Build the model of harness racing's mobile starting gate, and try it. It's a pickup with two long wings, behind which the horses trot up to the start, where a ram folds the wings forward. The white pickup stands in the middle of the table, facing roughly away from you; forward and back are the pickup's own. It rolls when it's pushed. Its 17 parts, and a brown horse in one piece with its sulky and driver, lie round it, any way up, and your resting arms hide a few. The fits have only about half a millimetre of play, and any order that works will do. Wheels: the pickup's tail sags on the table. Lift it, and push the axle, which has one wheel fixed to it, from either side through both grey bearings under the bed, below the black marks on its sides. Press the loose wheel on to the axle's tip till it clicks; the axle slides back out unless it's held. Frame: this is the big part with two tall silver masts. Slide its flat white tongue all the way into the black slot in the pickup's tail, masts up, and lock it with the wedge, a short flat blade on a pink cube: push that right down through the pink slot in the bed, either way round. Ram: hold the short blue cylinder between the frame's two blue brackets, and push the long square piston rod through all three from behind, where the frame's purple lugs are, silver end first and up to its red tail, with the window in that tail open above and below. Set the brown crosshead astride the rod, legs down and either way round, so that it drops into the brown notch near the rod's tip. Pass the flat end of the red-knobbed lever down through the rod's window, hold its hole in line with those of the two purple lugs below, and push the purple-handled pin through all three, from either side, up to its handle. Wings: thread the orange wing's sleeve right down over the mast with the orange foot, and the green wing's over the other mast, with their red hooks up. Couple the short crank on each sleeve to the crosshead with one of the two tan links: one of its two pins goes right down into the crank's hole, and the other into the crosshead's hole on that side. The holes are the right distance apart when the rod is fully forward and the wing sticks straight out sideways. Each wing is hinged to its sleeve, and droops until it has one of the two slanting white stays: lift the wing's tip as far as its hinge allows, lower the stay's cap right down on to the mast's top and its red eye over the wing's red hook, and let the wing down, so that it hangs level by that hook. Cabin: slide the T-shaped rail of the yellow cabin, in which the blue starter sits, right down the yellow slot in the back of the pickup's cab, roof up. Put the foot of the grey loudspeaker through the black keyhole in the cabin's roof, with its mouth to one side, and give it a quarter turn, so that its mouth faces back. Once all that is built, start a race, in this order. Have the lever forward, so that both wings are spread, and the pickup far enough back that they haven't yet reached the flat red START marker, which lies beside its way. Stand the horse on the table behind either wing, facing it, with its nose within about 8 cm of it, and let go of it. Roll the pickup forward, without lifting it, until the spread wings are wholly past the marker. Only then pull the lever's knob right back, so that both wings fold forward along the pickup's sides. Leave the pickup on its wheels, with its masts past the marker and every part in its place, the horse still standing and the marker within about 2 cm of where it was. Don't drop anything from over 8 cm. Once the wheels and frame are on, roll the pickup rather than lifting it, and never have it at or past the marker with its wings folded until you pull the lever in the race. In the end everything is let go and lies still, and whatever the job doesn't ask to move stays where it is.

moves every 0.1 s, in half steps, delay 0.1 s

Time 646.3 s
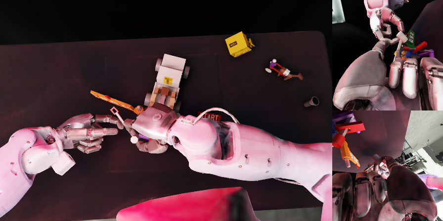C578 R482691273459590487548509413017e595662249 L467688279598488486516592536033e391638201

L476500497500500500495
L480500499
L482500500
L482500498
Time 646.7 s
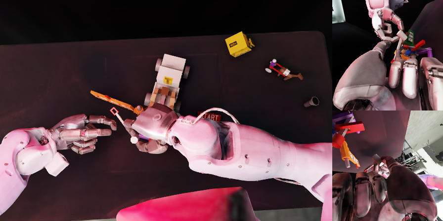C578 R482691273459590487548509413017e595662249 L463688278598488487516592536027e391637200

L484500498
L486500500
L488500498
L488500498
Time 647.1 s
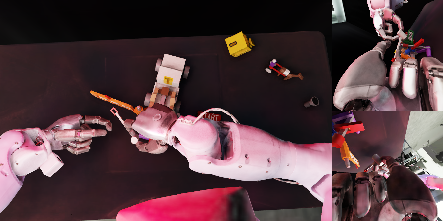C578 R482691273459590487548509413017e595662249 L460688278598488487516592536027e391636199

L490500499
L492500499
L492500499
L492500499
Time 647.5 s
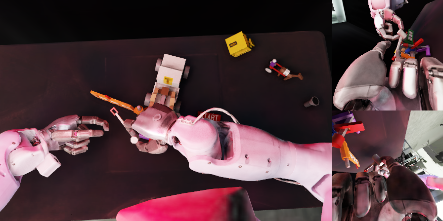C578 R482691273459590487548509413017e595662249 L458688278598488487516592536027e390636199

L492500499
L492500499
L492500499
L492500499
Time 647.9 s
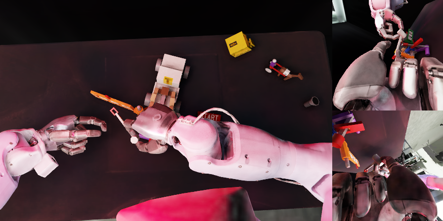C578 R482691273459590487548509413017e595662249 L457688278598488487516592536027e390636198

L492500499
L492500499
L492500499
L492500499
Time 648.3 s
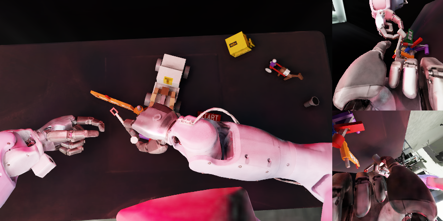C578 R482691273459590487548509413017e595662249 L455688278598488487516592536027e390635198

L494500499
L496500499
hold
hold
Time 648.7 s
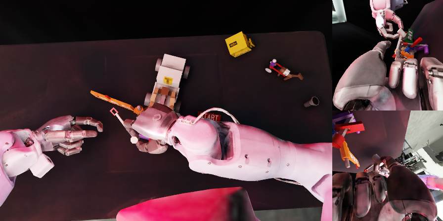C578 R482691273459590487548509413017e596663248 L454688277598488487516592536027e390635198

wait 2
R503508494498496502490
R506518487496494503490
R508522485498496502490
R508520485498496502490
R506518485497494504490
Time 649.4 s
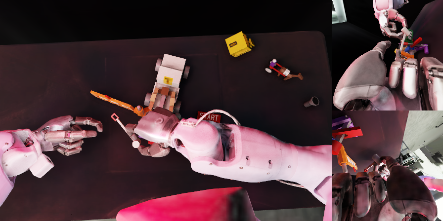C578 R483695270458589483551508414017e597663247 L454688277598488487516592536027e390635198

R508520485497494504490
R508520485496494503490
R508520487496494503490
R508520487
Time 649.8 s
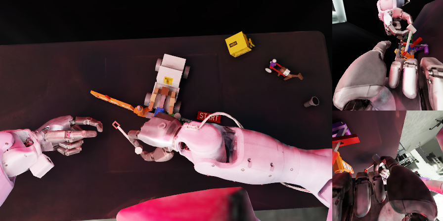C578 R484699266457587478555507417017e600663245 L454688277598488487516592536027e390635198

R508522485498496502490
R506520483496494503490
R508520485496494503490
R508520487497494504490
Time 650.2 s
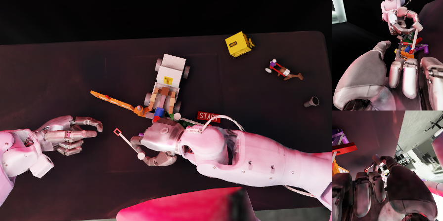C578 R485703263456586474558506419016e602664243 L454688277598488487516592536027e390635198

R508520487498494502490
R508520485498494502490
R506520485497496504490
R506522485496496503490
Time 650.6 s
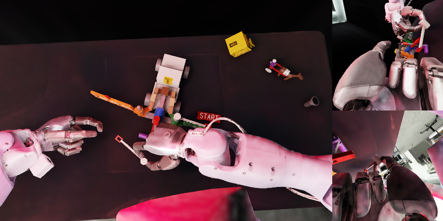C578 R487707260455584470562505422016e603664241 L454688277598488487516592537027e390635198

R508522485496494501490
R508520485498494502490
R508520485497494504490
R508520485497494504490
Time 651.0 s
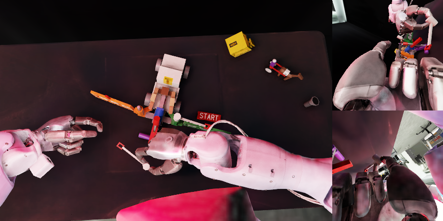C578 R488712256455582466565505425016e604665240 L454688277598488487516592537027e390635198

R508520485497496504490
R506520485497496504490
R506520487498494502490
R505512493
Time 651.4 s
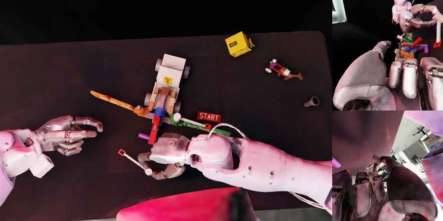C578 R490716253454580462568505427016e605665238 L454688277598488487516592537027e390635198

R503512492498498502490
R505514491498496502490
R505514493
R503512494498498502490
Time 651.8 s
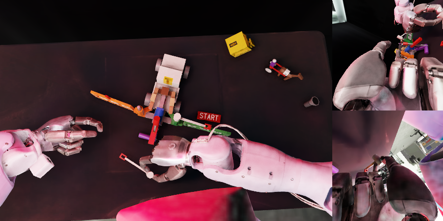C578 R490718251455579460570504429016e605666238 L454688277598488487516592537027e390635198

R503514492
R503512494500498502490
R503510494
R503510496500498500490
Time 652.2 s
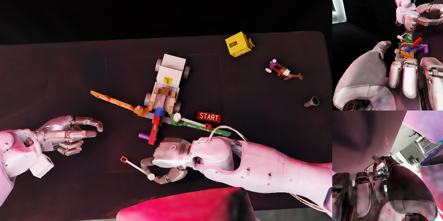C578 R491721249454578458571504430016e605666237 L454688277598488487516592537027e390635198

R502510498
R500510498
R500510498500500502490
R500508498
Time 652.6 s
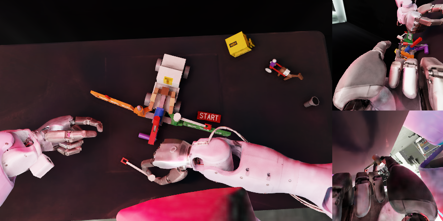C578 R491723248454578457572504431016e605667237 L454688277598488487516592537027e390635198

R502506498
R502504500500498500490
R500506500
R500508500
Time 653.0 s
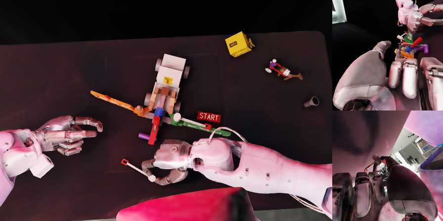C578 R491724248454578457572504431016e605667237 L454688277598488487516592537027e390635198

R500508500
R500508500
R500508498
R502508498
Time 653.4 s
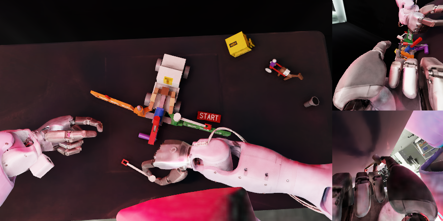C578 R491726248454578457573504431016e604668237 L454688277598488487516592537027e390635198

R502508500
R500506500
hold
hold
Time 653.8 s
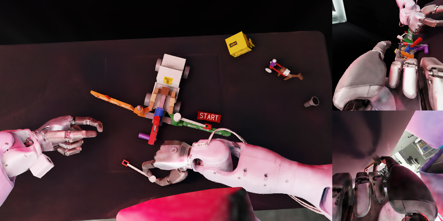C578 R492727248454578457573504431016e604668236 L454688277598488487516592537027e390635198

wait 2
R500504502500502502490
R502506502500504502490
hold
R500504500502502502490
R500506500503504504490
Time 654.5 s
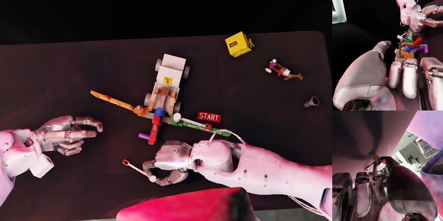C578 R492728248453577458571505430016e604668236 L454688277598488487516592537027e390635198

R502504500
R500504500
R500504502
R500504500
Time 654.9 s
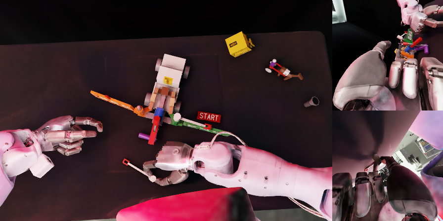C578 R492729248451577459570507429016e605669235 L454688277598488487516592537027e390635198

R500504500
hold
hold
hold
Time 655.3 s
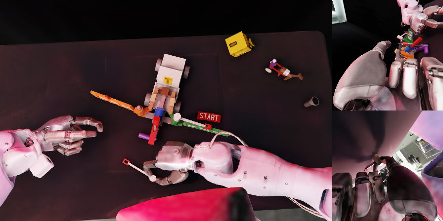C578 R492730248451577459570507429015e604669235 L454688277598488487516592537027e390635198

hold
R500500500500500500525
R500500500500500500525
R500500500500500500519
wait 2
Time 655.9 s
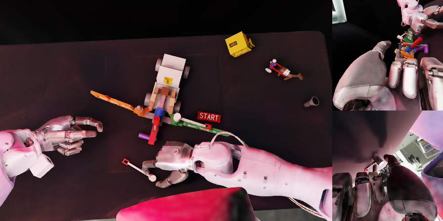C578 R492729248451577459570507429035e605669235 L454688277598488487516592537027e390635198

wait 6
R509466509506498497500
R519434521511494495500
R517458524519492494500
R510490515523492493500
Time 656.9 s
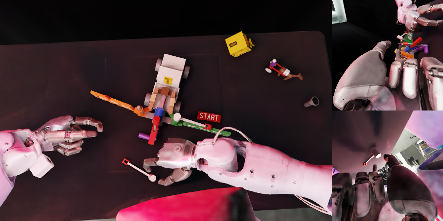C578 R494722250454581463572510432036e607665236 L454688277598488487516592537027e390635198

R507498509521492495500
R507500509521492495500
R505502509521492493500
R505504507519492494500
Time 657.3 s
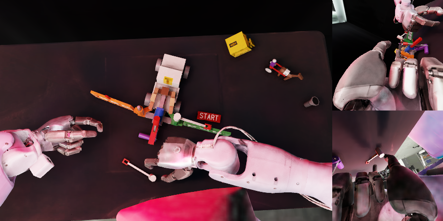C578 R495721253460588474577517439036e608663238 L454688277598488487516592537027e390635198

R503502504513494496500
R503502504513494496500
R503504506515494496500
R503504506515494496500
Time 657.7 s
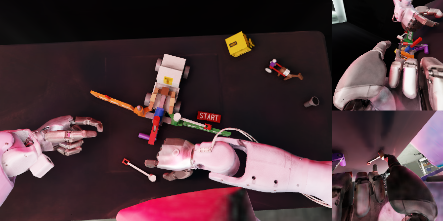C578 R496722254464592482581521445036e608662239 L454688277598488487516592537027e390635198

R503504504517494496500
R502502502510496497500e498484518
R498502500504498499500e495484520
R496504499506498499500
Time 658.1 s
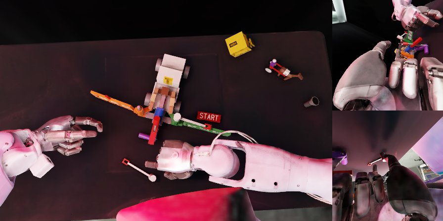C578 R497722255467594489583524450036e608660241 L454688277598488487516592537027e390635198

R496506497508498497500
R498504498506498497500
R498504498506496499500
R496506499506496499500e491486519
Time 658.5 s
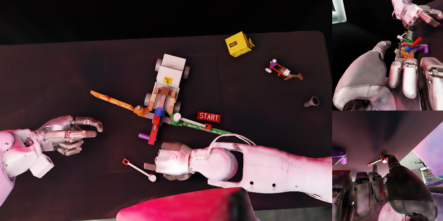C578 R496723254469595493585525453036e607659243 L454688277598488487516592537027e390635198

R496504499506498499500e491482523
hold
hold
hold
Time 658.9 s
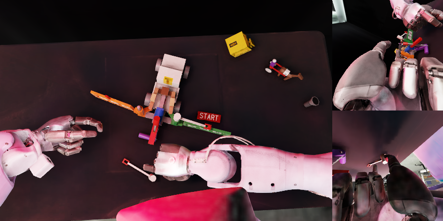C578 R496724254469595496586526455036e606657245 L454688277598488487516592537027e390635198

hold
R497504496
R493508491
R491510489
R491510489e488494515
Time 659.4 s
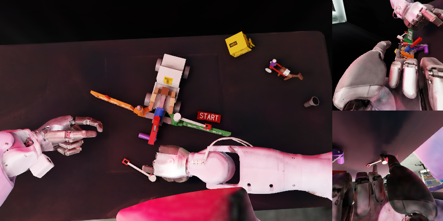C578 R495725253469595496586526455036e605658246 L454688277598488487516592537027e390635198

R493508491e487488518
R495506493
R495506493
R495504495
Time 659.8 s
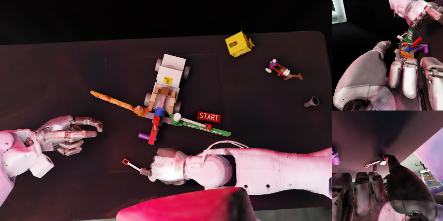C578 R493726251469595496586526455036e603657248 L454688277598488487516592537027e390635198

R497504496
R497506496e490488515
R497506496e487486518
R497504496
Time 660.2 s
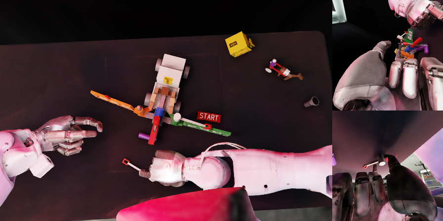C578 R492727250469595496586526455036e601657249 L454688277598488487516592537027e390635198

R497504496
R497504496
R497504496
R497506496e488490513
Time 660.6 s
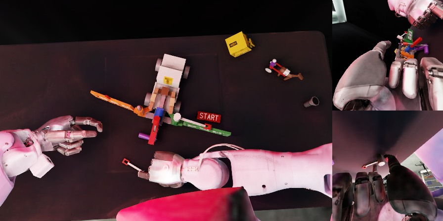C578 R491728249469595496586526455036e600656250 L454688277598488487516592537027e390635198

R499504496e488488515
R498502498500500500490
R497504496498500500490
R497504496
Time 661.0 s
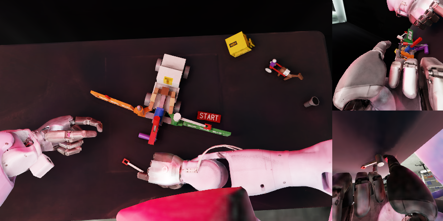C578 R491729248469595496586526455030e599655252 L454688277598488487516592537027e390635198

R499504496
R500502498500500500473e493492509
R500500500500500500473e495492509
R500500500500500498486
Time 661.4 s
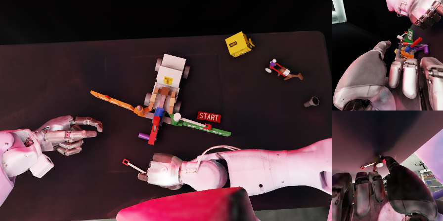C578 R490729248469595496586526455016e598655253 L454688277598488487516592537027e390635198

R500500500500500498486
R500502500500500500486
hold
hold
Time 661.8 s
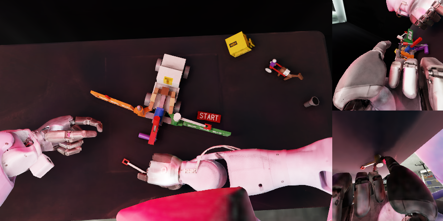C578 R490729248469595496586526455016e597655253 L454688277598488487516592537027e390635198

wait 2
L497504510511508510500
L493508519522514519500
L497506524523516521500
L497508522523518521500
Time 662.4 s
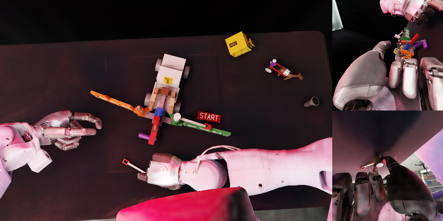C578 R490729248469595496586526455016e597654253 L453690280598499479510589545027e391636200

R499488504 L498504516516512514500
R499476506e498478514 L499502510509506507500
R497470510e498474516 L499502508509506505500
R497472510500498500490 L499502508509506505500
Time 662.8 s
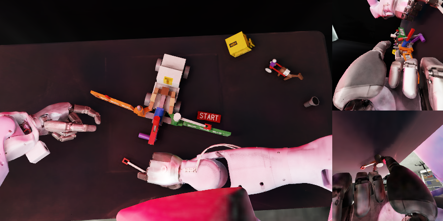C578 R490727248470595496586525455016e597652255 L453691282595511472506584554027e392637203

R499472510 L499502508507506507500
R497470510 L499502508507506507500
R497480506 L499500506505504505500
R496484512498498498490 L499500504505504505500
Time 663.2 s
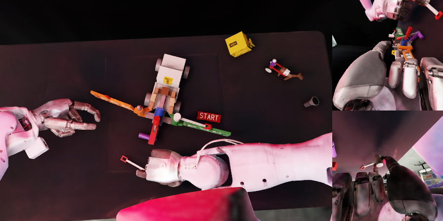C578 R490721250470595495586525456016e598649256 L452692283593518469504581558027e392637205

R495482520 L499502506507506505500
R493478523500498500490 L499502508507506505500
R495480522500496500490 L501502508507506507500
R495480522500496498490 L499500506507506507500
